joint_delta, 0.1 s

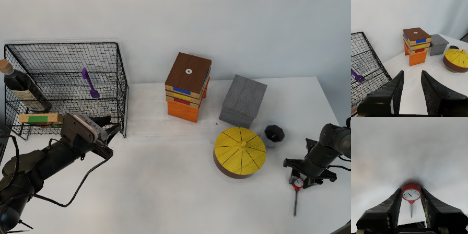R joints -24 104 -50 0 55 -1, 216 -389 14, -24 10 -97, -38 -92 0, 35. L joints 3 69 -40 -87 43 104, 329 162 246, 68 -61 -41, -67 -74 -1, 30. Camera 25 15 792, 50 -3 -87, -5 -100 0

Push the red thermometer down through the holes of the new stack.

R500496498500505501465 L500500500500500500501
